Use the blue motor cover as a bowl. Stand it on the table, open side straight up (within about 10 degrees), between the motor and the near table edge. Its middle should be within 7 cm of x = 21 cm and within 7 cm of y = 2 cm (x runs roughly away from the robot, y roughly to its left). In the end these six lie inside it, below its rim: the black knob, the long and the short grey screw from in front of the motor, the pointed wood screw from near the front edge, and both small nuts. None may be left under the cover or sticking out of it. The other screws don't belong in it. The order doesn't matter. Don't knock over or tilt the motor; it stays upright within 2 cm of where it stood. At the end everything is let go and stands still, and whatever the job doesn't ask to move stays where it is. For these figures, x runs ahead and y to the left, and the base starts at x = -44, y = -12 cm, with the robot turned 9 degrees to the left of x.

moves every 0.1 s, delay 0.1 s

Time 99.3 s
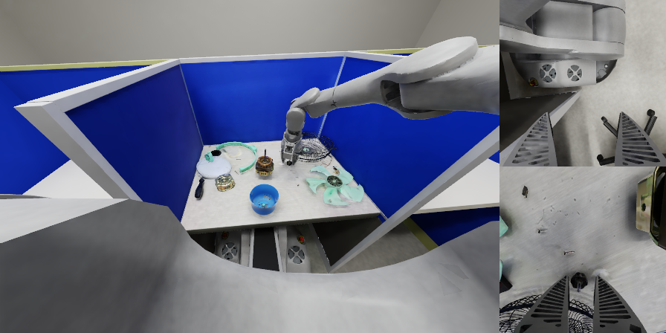C541 R551633411509596528408497539047e583522321 L436658269501599516493516402119e406538186 E504542

R505501500
R505501500
R505501501
R506501502
R506501501
R505501500
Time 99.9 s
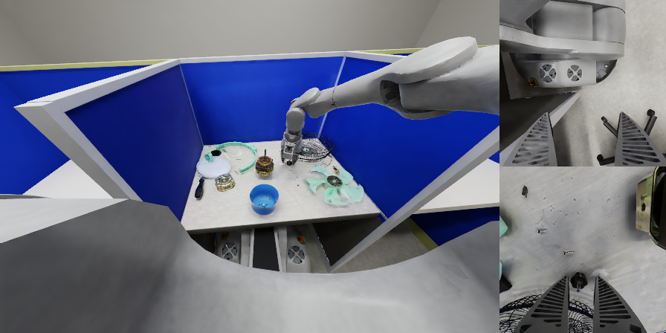C541 R551633411509596528408497539047e583522321 L436658269501599516493516402119e406538186 E504542

R505501501
R506501501
R506501501
R505501501
R506501502
R506501501
R505501501
R505501501
R505501501
R505501501
R505501501
R505501500
R504501500
R505501501
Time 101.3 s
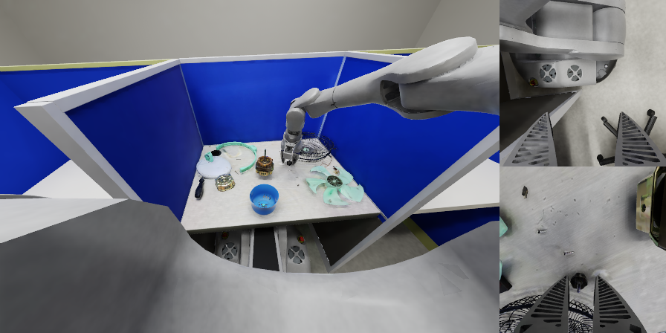C541 R551633411509596528408497539047e583522321 L436658269501599516493516402119e406538186 E504542

R506500502
R506500502
R505501501
R505501501
R505501501
R505501501500500498495
R505501501500500498495
R505501500500500499494
R505501499500500499494
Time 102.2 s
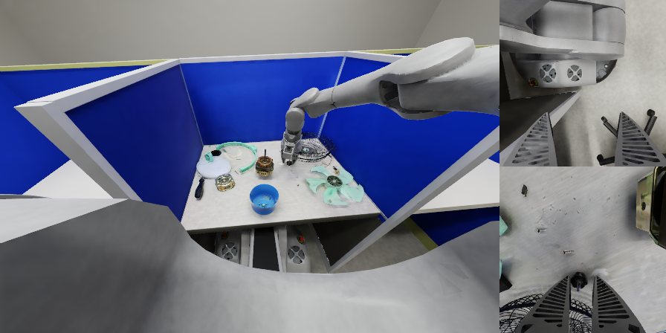C541 R551633411510596528408498539040e583522322 L436658269501599516493516402119e406538186 E504542

R504501500500500499494
R505500501500500499494
R505500501500500499494
R504501500500500499494
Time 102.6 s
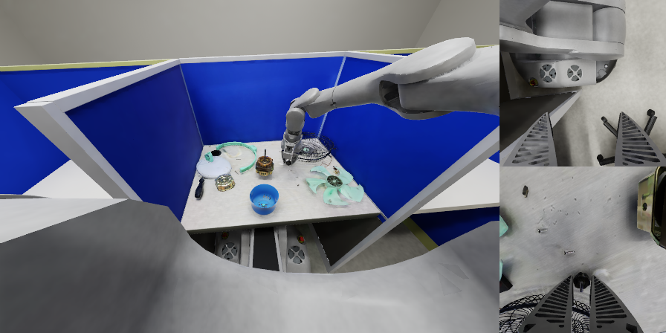C541 R551633411510596528408498539029e583523321 L436658269501599516493516402119e406538186 E504542

R504501501500500499494
R504501501500500499495
R503501500500500499495
R503501500500500499507
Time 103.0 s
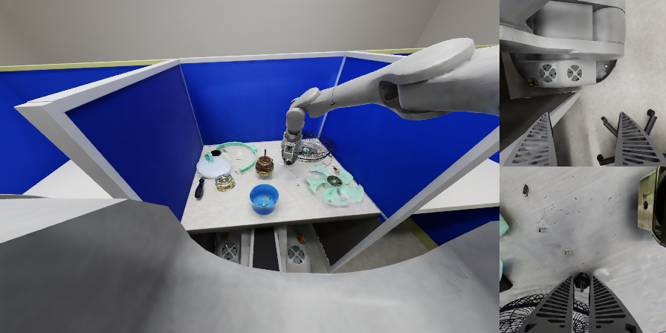C541 R551633411510596528408498539028e583523321 L436658269501599516493516402119e406538186 E504542

R503501500
R503501500
R504501500
R504501500
R504501500
R504501500
R504501500
R503500500
R503494498
R502487497
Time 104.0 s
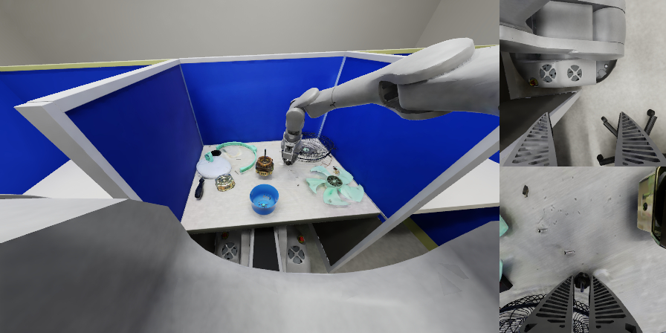C541 R552632410510596527408499539028e584520321 L436658269501599516493516402119e406538186 E504542

R500476497
R497468495502501501500
R496461495506501502500
R495457495509501504500
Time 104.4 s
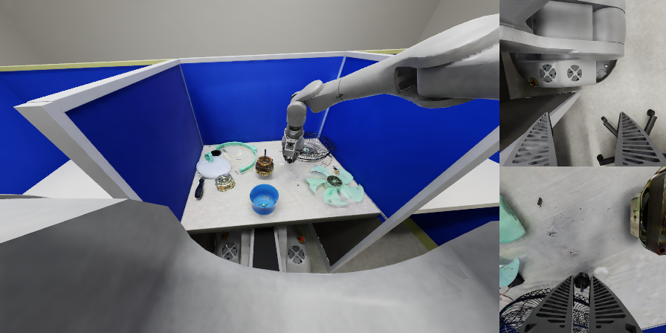C541 R550623407510595529408497539028e589514319 L436658269501599516493516402119e406538186 E504542

R492457486508500504500
R487459478507500505500
R479474464501500503500e519486488
R473487454495501502500e506494496
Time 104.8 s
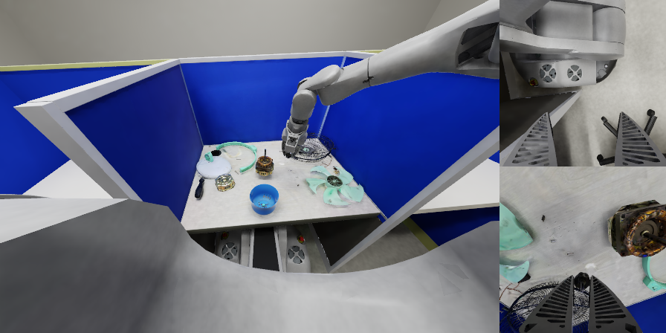C541 R544610396505593536408490538028e599504314 L436658269501599516493516402119e406538186 E504542

R466496449491500502500
R465497449491500502500
R464497449491500502500
R464497448491499501500
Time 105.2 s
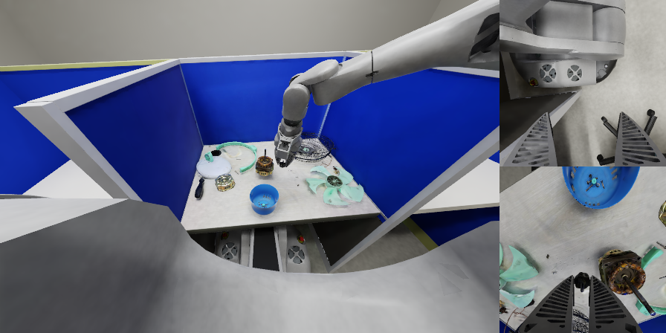C541 R531609374502597523409493540028e598502314 L436658269501599516493516402119e406538186 E504542

R465497449491499501500e483487507
R465498449491499501500e481486507
R469498456492499501500
R471498459493500501500
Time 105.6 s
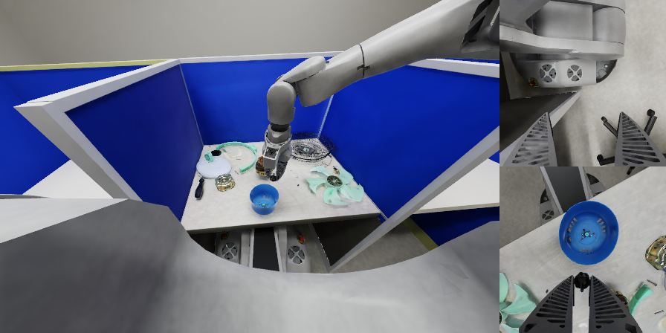C541 R517609354500600509408497539028e592499317 L436658269501599516493516402119e406538186 E504542

R478499468494500501500
R483500474495500501500e486488503
R487500480496500500500e487485502
R489497487
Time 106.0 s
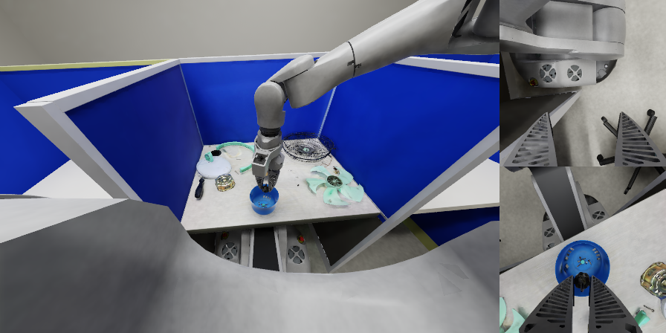C541 R510609341500600501408499540028e587497319 L436658269501599516493516402119e406538186 E504542

R494498494
R496498499
R497498502
R497498502
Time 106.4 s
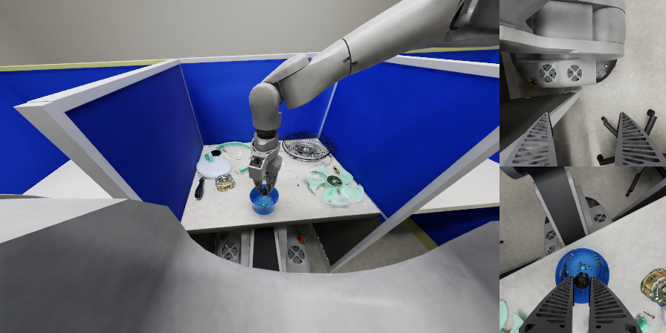C541 R509609340500600501408500539028e585495319 L436658269501599516493516402119e406538186 E504542

R497498502
R497498502
R498498501
R499499501
hold
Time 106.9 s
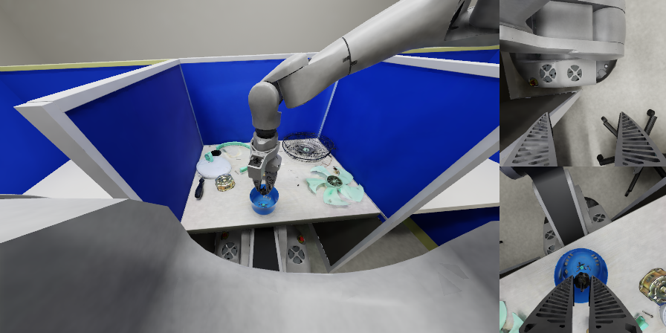C541 R508609340500600501408499540028e585496319 L436658269501599516493516402119e406538186 E504542

hold
R500507500
R500515500
R502532498
R502544498
R502543496
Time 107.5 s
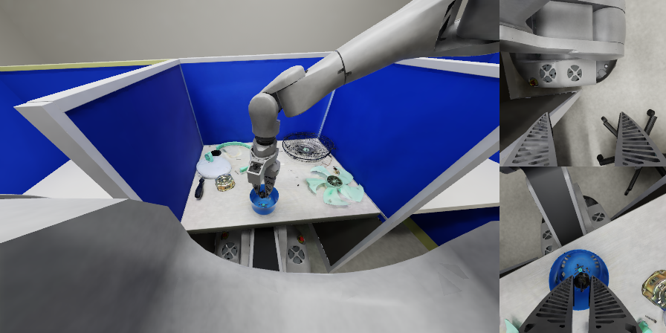C541 R508619340499600502408499540028e584500320 L436658269501599516493516402119e406538186 E504542

R502538496
R502528497
R502520498
R502511499499500500514
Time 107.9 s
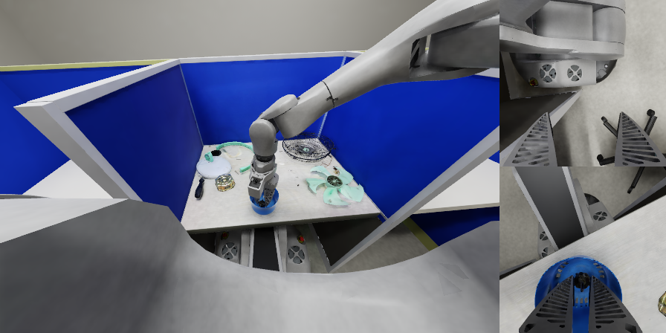C541 R508630339499600501408499540030e582506322 L436658269501599516493516402119e406538186 E504542

R502506500499500500510
R502503500500499500505
R502503499
R503502499
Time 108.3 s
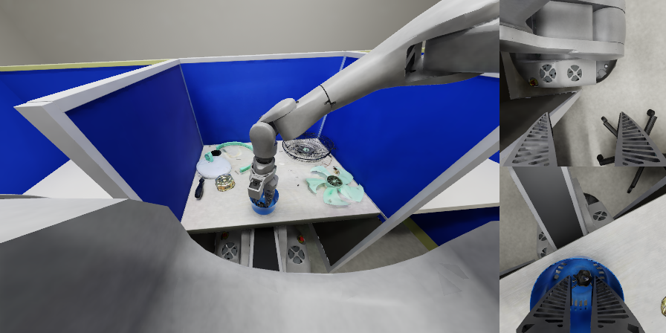C541 R507630339499600501408499540038e582507322 L436658269501599516493516402119e406538186 E504542

R503502499
R503502500
R503502500
R503502501
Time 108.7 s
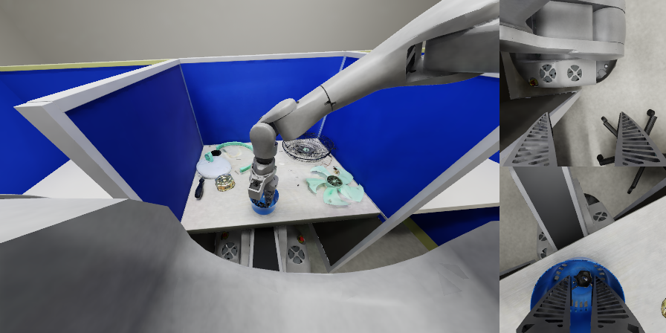C541 R508631339499600501408499540038e582507322 L436658269501599516493516402119e406538186 E504542

R502502501
R502502500
R503502500
R503502500
R502502500
R502502501
R502502501
R502501500
R502502500
R502502500
R502502500
R502502500
R502502500
R502501499
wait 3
R501494500
R501487500
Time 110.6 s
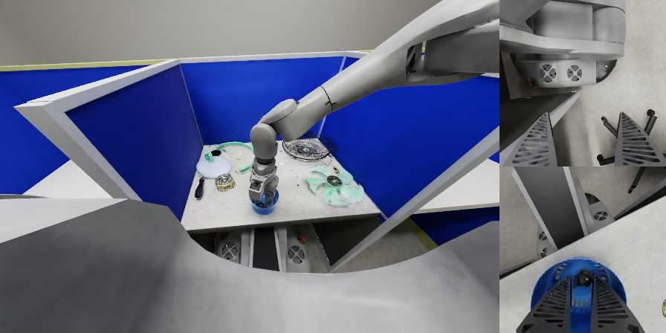C541 R509630339499600501408499539038e583505321 L436658269501599516493516402119e406538186 E504542

R500471501
R498458500
R502447504
R507440506
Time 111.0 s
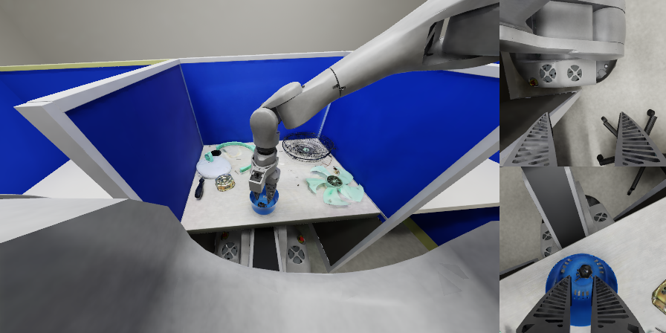C541 R509616339500600501408499539038e586500319 L436658269501599516493516402119e406538186 E504542

R523449516500500501509
R538461524500500501509
R543473527500501500513e528480480
R540479526501501500509e521481482
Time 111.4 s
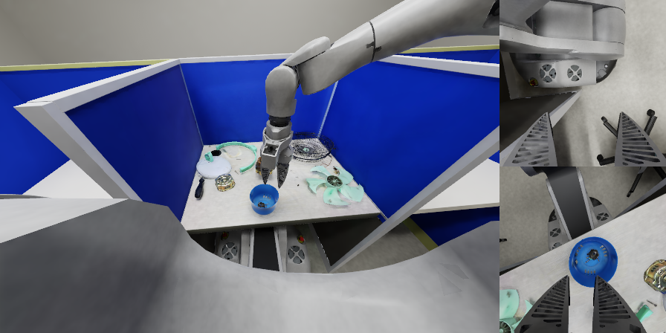C541 R523601346500600500408500539049e595492313 L436658269501599516493516402119e406538186 E504542

R530481522501501501509
R525485518501501501506
R519491513501500500505
R513493509e501486494
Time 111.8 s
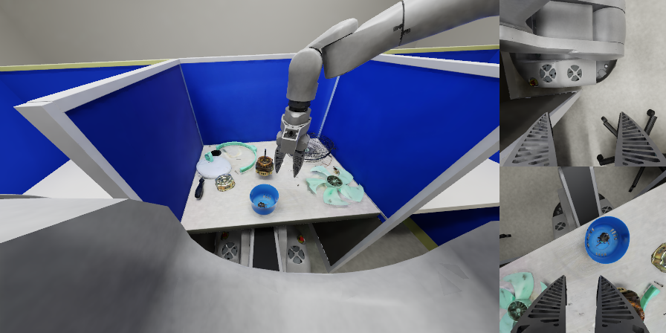C541 R533596352499600501408499540059e600488309 L436658269501599516493516402119e406538186 E504542

R507496505e497486496
R499494503
R498498500
R498499499
